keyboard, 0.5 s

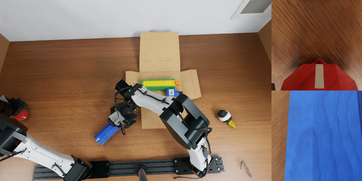R -93 763 133, -50 72 -48, -70 -1 72, 78. L -589 771 178, 2 100 -1, 57 0 82, 77. Camera 797, -1 93 37, 100 1 0

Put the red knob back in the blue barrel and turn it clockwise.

R> d1 s1
